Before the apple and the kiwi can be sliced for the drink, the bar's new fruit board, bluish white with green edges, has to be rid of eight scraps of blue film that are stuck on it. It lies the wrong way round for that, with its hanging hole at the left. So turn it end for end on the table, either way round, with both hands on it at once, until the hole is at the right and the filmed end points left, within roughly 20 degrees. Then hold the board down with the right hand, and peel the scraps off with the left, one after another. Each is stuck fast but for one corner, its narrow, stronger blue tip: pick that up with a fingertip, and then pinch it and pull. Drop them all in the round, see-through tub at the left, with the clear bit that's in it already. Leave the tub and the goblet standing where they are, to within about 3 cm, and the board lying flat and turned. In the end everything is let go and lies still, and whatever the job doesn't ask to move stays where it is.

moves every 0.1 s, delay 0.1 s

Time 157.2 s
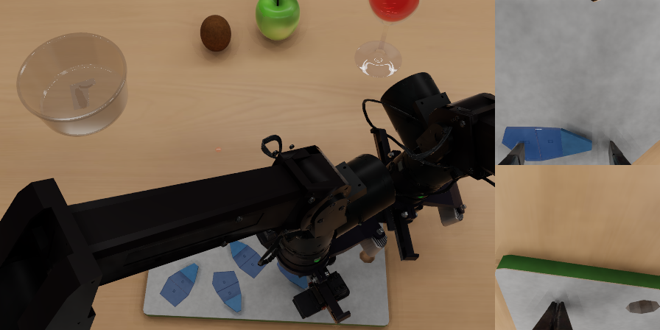C561 R529680326465594503507506400000 L508679305498600498544499410050

R500514500 L502500500498499499476
R500514500 L499500504501499500493
R500514500 L498497505
R500514500 L498495506
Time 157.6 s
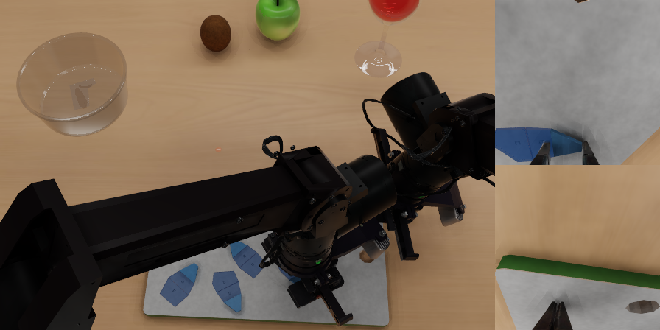C561 R529680326465593503507506400000 L509678304500600495544496410021

R500514500 L497492507
R500514500 L497489508
R500514500 L496490507
R500514500 L496493507
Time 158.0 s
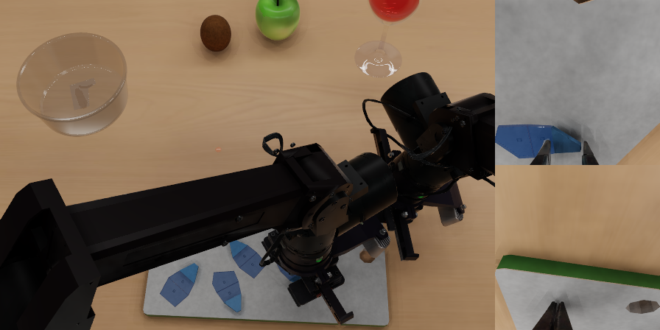C561 R529680326465593503507506400000 L509677304500600495544495411020

R500514500 L497494506
R500514500 L497494506
R500514500 L497494506
R500514500 L497494506
R500514500 L497495506
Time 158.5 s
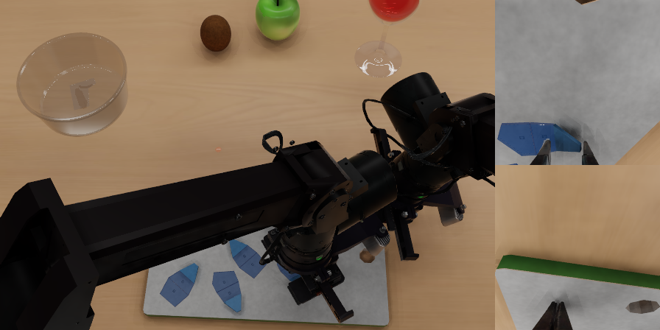C561 R529680326465593503507506400000 L509677304500600495545495411020

R500514500 L497497505
R500514500 L498499503
R500514500
R500514500 L502500496
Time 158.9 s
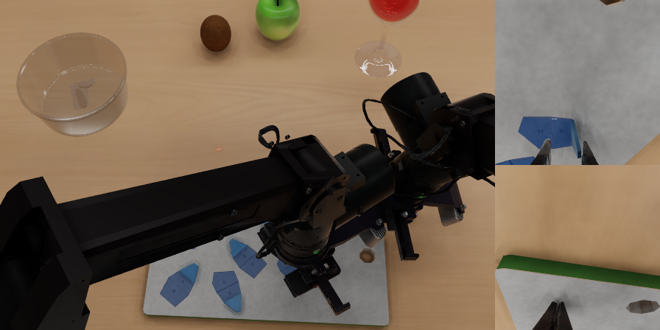C561 R529680326465593503507506400000 L507676307499600499546499411020

R500514500 L502500496
R500514500 L501500496
R500514500 L501500497
R500514500
R500514500
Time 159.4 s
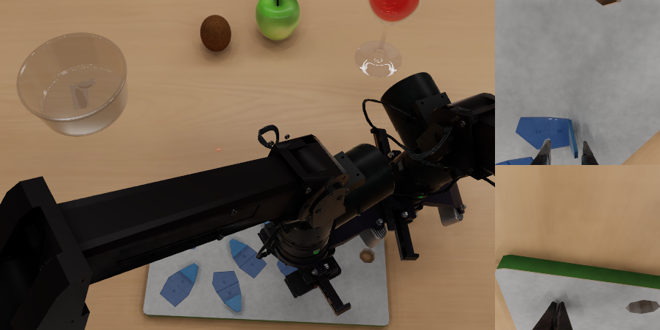C561 R529680326465593503507506400000 L508676306499600498546498411020

R500514500
R500514500
R500514500 L500504499500500501480
R500514500 L500508498499501501480
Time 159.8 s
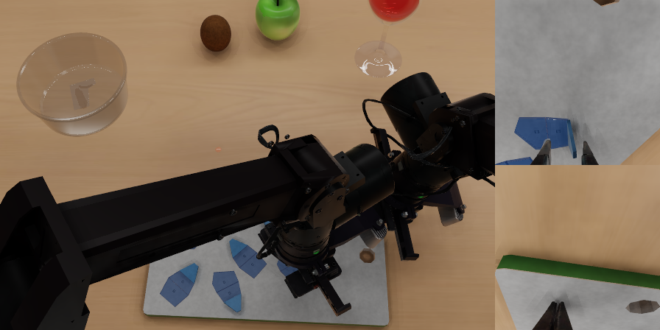C561 R529680326465593503507506400000 L508676306500600497546498411014

R500514500 L500507498500501501493
R500514500 L500506499
R500514500 L499502501
R500514500 L498497503
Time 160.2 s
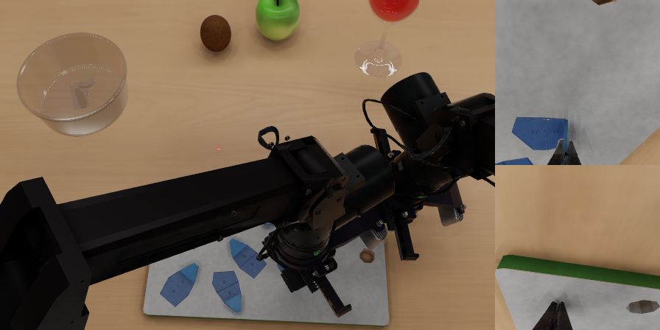C561 R529680326465593503507506400000 L508676306500600497546497411001

R500514500 L496492506
R500514500 L495488508
R501514500 L496479507
R501514499 L497473505
R501514499 L499480501
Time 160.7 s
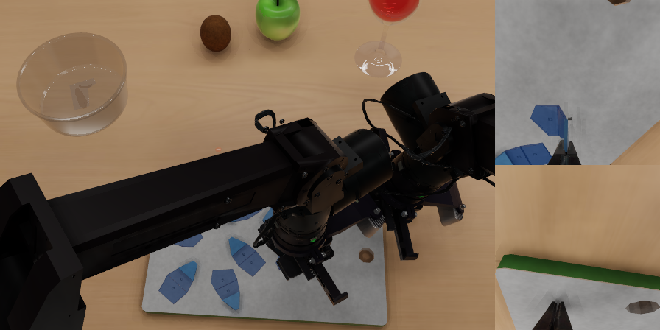C561 R528680326464593504507506400000 L506671309498600497546499411001

R501514499500499497500 L502488498
R501514499500499497500
R501514499500499497500
R501514499500499497500
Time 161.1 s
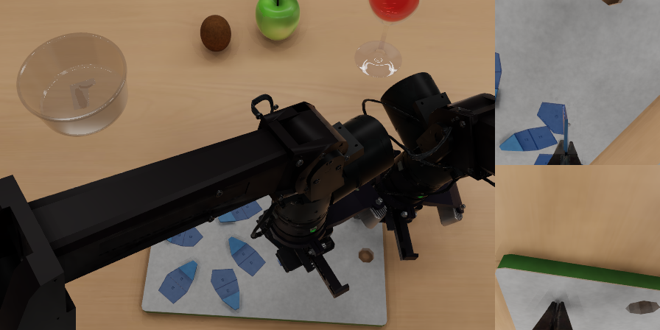C561 R528680326464593504507507400000 L506667309499600497545498411001

R501514499500499497500
R501514499
R501514499500499497500
R501514499
R501514499500499497500
R501514499500499497500
R501514499500499497500
R501514499500499497500
R501514499500499497500
R501514499500499497500 L491494508500497499500
R501514499500499497500 L482487516501494499500
R501514499500499497500 L474484523502491499500
R501514499500499497500 L471484524502491499500
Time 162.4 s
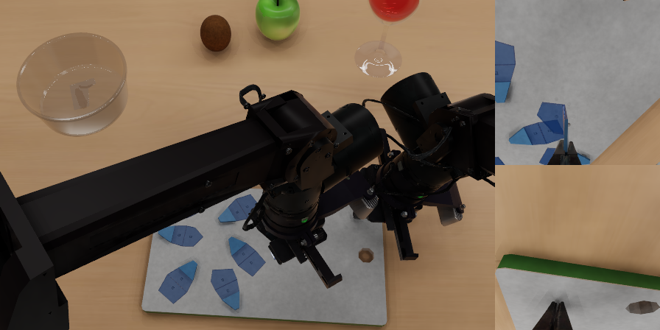C561 R528680326464593504507507400000 L503665312500600497549498413001

R501514499500499497500 L471489524502492500500
R501514499500499497500 L471492524502492500500
R501514499500499497500 L471493524502492500500
R501514499500499497500 L471493524502493500500
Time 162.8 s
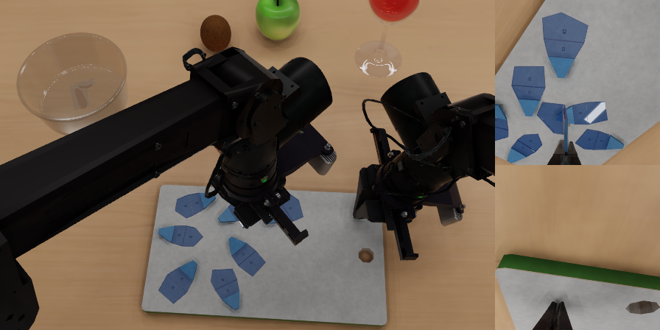C561 R528680326464593504507507400000 L493661321501600499558498419001

R501514499500499497500 L471493524502493500500
R501514499500499497500 L471493524503492500500
R501514499500499497500 L471492525503492499500
R501514499500499497500 L471491526503492499500
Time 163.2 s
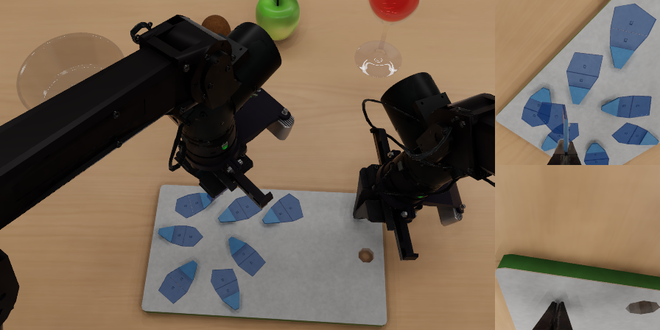C561 R528680326464593504507507400000 L483660330502600500566499425001

R501514499500499497500 L471492526503492499500
R501514499500499497500 L472492524503493499500
R501514499500499497500 L472493524502493500500
R501514499500499497500 L473494524502492500500
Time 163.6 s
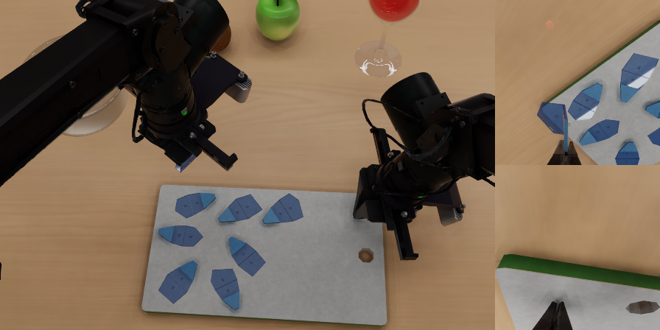C561 R528680326464593504507507400000 L472657340503600504574500433001

R501514499500499497500 L472496524501492500500
R501514499500499497500 L472496524501492500500
R501514499500499497500 L472495524501492499500
R501514499500499497500 L472495523502493499500
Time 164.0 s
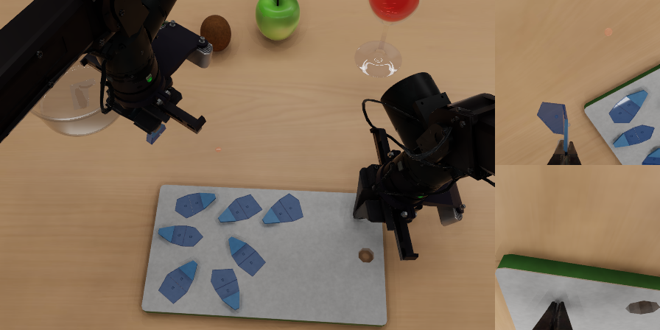C561 R528680326464593504507507400000 L462655350503600506581501441001

R501514499500499497500 L472496523502493499500
R501514499500499497500 L472496523501492499500
R501514499500499497500 L472498523501492499500
R501514499500499497500 L472499523501492499500
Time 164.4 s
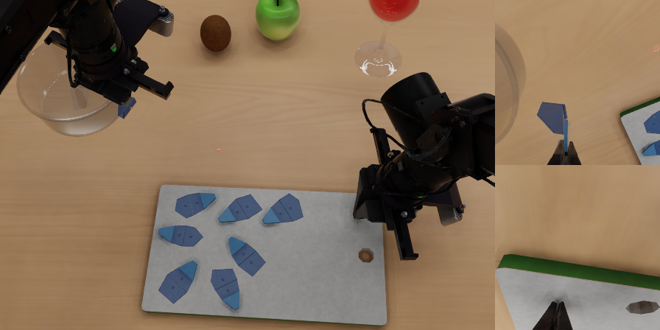C561 R528680326464593504507507400000 L451653359503600509586501449001

R501514499500499497500 L472502523501492499500
R501514499500499497500 L473504523501492499500
R501514499500499497500 L476509519501493500500
R501514499500499497500 L481512515501494500500
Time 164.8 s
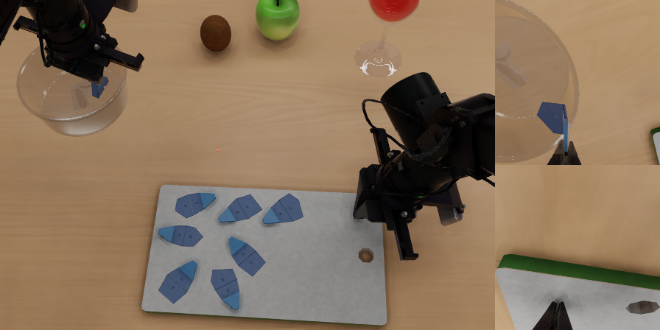C561 R528680326464593504507507400000 L441654368503599510591501459001

R501514499500499497500 L485512513501495499500
R501514499500499497500 L492506510502496499500
R501514499500499497500 L494506508502497499500
R501514499500499497500 L494507507502497500500
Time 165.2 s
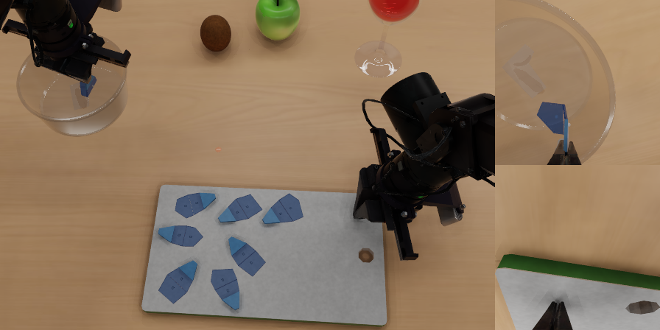C561 R528680326464593504507507400000 L436659372503599510593501463001

R501514499500499497500 L494509507501497500500
R501514499500499497500 L494508506501496500500
R501514499500499497500 L494507506501497500500
R501514499500499497500 L495506506502497500500
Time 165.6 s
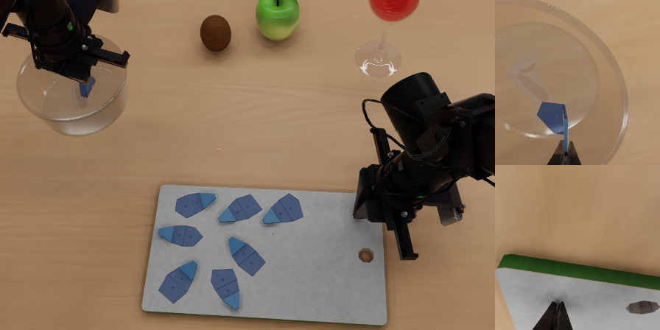C561 R528680326464593504507507400000 L435661373503599511594501465001

R501514499500499497500 L494507505501497500500
R501514499500499497500 L494506505501497500500
R501514499500499497500 L496503504
R501514499500499497500 L498501503
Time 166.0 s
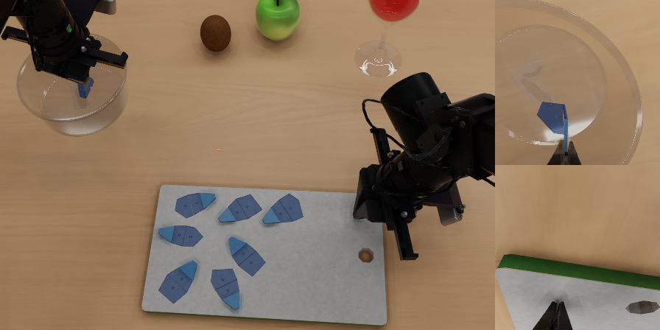C561 R528680326464593504507507400000 L434664375503599511594501467001

R501514499500499497500 L498500502
R501514499500499497500 L498500502
R501514499500499497500 L498500502
R501514499500499497500
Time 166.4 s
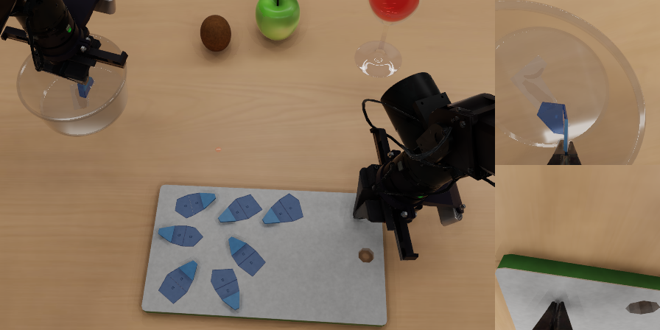C561 R528680326464593504507507400000 L434664375503599512595501468001

R501514499500499497500
R501514499500499497500
R501514499500499497500
R501514499500499497500
R501514499500499497500
R501514499500499497500
R501514499500499497500
R501514499500499497500 L500496500500500500540
R501514499500499497500 L500492500500500500540
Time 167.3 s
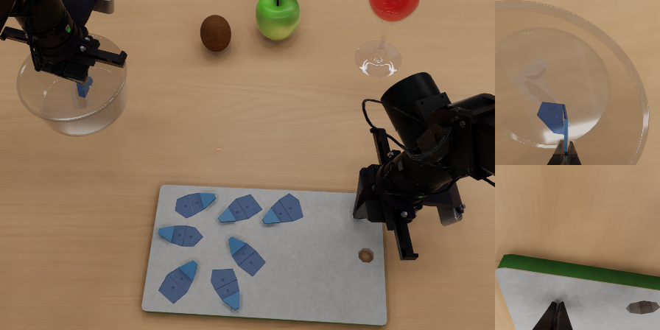C561 R528680326464593504507507400000 L433664375503599512595501468006

R501514499500499497500 L512489492499496499540
R501514499500499497500 L523490483498492499525
R501514499500499497500 L531490477497490499512
R501514499500499497500 L535490477499489499500
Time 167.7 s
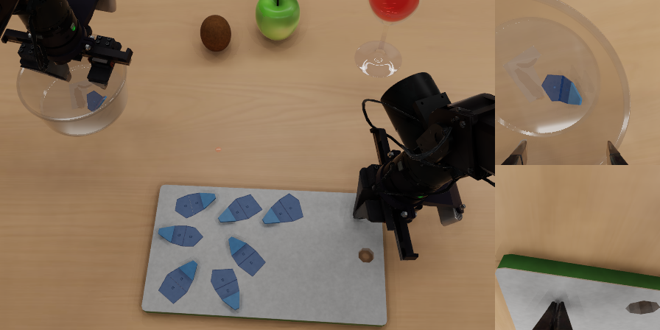C561 R528680326464593504507507400000 L437661372502599511597500475054

R501514499500499497500 L531496477498488499500
R501514499500499497500 L530500479498488500500
R501514499500499497500 L530502480499488500500
R501514499500499497500 L530503479499488500500
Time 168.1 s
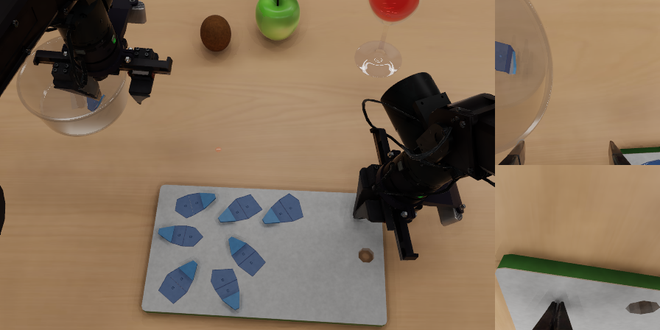C561 R528680326464593504507507400000 L450660363501600508599500487055

R501514499500499497500 L531504480499488499500
R501514499500499497500 L531505480499488499500
R501514499500499497500 L530506480499488499500
R501514499500499497500 L530505479499488499500
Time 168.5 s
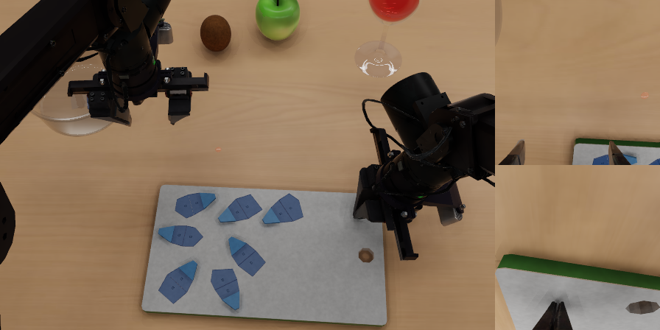C561 R528680326464593504507507400000 L461663354501600506600499501055

R501514499500499497500 L530505480499488499500
R501514499500499497500 L530506480499488500500
R501514499500499497500 L530507479499488500500
R501514499500499497500 L530507478499488500500
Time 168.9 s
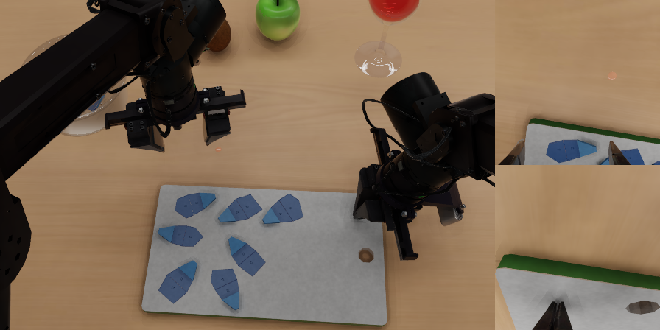C561 R528680326464593504507507400000 L473666346500600504599499515055

R501514499500499497500 L529506479499488499500
R501514499500499497500 L529506480499488499500
R501514499500499497500 L530507479498488499500
R501514499500499497500 L531508478498488499500
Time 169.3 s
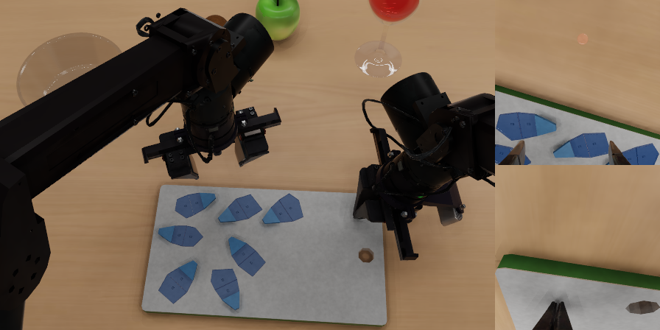C561 R528680326464593504507507400000 L484668338500600503596499529055

R501514499500499497500 L531512477497488500500
R501514499500499497500 L528512479497489500500
R501514499500499497500 L518509486497492500500
R501514499500499497500 L514508490498493499500
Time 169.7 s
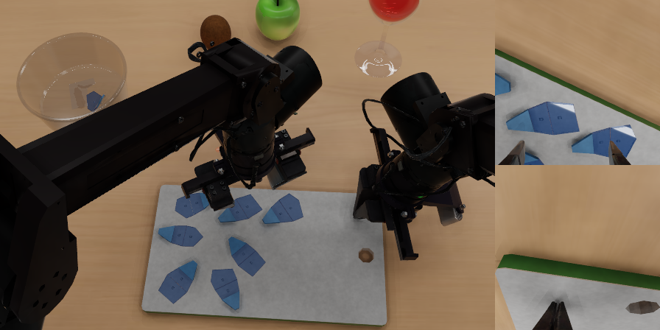C561 R528680326464593504507507400000 L494672330500600501591500540055

R501514499500499497500 L513509490499494499500
R501514499500499497500 L513510490498494500500
R501514499500499497500 L512509489498496500500
R501514499500499497500 L509507492498496500500
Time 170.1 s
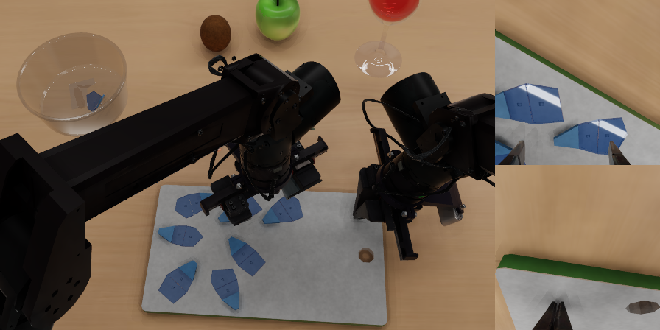C561 R528680326464593504507507400000 L499674327501600500588499547055

R501514499500499497500 L505504495
R501514499500499497500 L502506497
R501514499500499497500 L501507498
R501514499500499497500 L500509497
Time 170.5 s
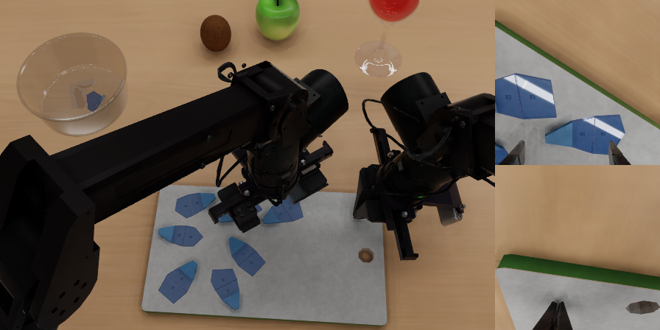C561 R528680326464593504507507400000 L501676326501600500587499550055

R501514499500499497500 L500510497
R501514499500499497500 L500510498
R501514499500499497500 L501507498
R501514499500499497500 L500504497
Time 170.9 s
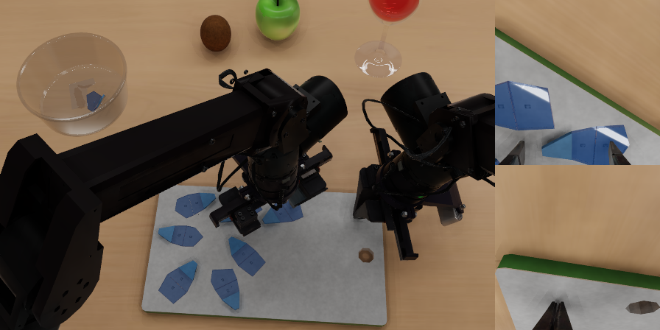C561 R528680326464593504507507400000 L501678326501600500587499550055

R501514499500499497500 L500503497
R501514499500499497500 L500503498
R501514499500499497500 L500503498
R501514499500499497500 L500503497
R501514499500499497500 L500503497
R501514499500499497500 L500503498
R501514499500499497500 L500503498
R501514499500499497500 L500503498
R501514499500499497500 L500502498
R501514499500499497500 L500502498
R501514499500499497500 L500502498
R501514499500499497500 L500502498
R501514499500499497500 L500502498
R501514499500499497500 L500502498
R501514499500499497500 L500502498
R501514499500499497500 L500502498
R501514499500499497500 L500502498
R501514499500499497500 L503501499499500500464
R501514499500499497500 L505501499499500500464
R501514499500499497500 L501500496499501502476
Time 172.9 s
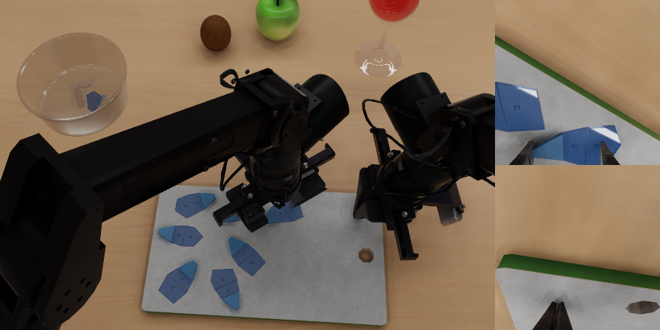C561 R528680326464593504507507400000 L501678326501600500587499550035

R501514499500499497500 L506500500501501499493
R501514499500499497500 L508498501
R501514499500499497500 L508495501501500497500
R501514499500499497500 L509492502501500497500
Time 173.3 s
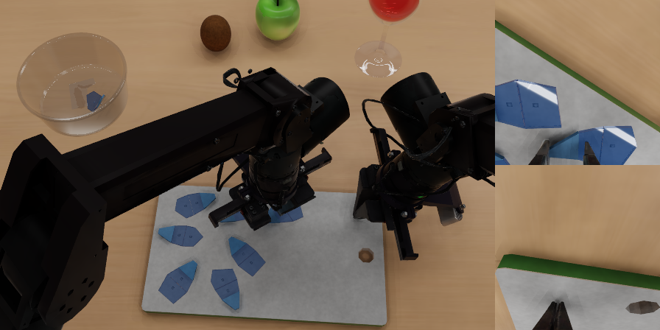C561 R528680326464593504507507400000 L500678326498600499587503550022

R501514499500499497500 L510490502501500497500
R501514499500499497500 L510490502501500496500
R501514499500499497500 L510491502501500496500
R501514499500499497500 L510492503502500495500
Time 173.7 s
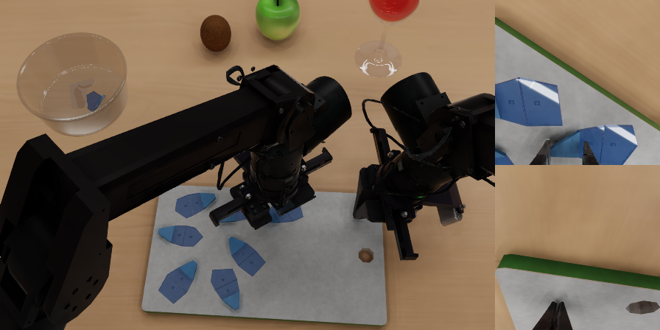C561 R528680326464593504507507400000 L500678325496600498587505550021

R501514499500499497500 L509492503502500495500
R501514499500499497500 L509492503502500495500
R501514499500499497500 L510492503502500495500
R501514499500499497500 L509492503502500496500
R501514499500499497500 L508493503502500496500
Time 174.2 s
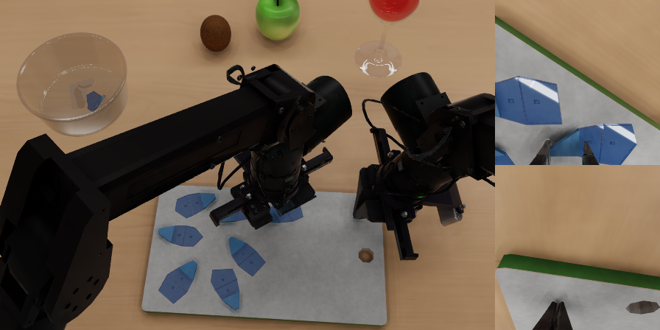C561 R528680326464593504507507400000 L500678325496600497587504550021

R501514499500499497500 L508495503502500496500
R501514499500499497500 L505498502
R501514499500499497500 L493501500500500503500
R501514499500499497500 L488502500499500505500
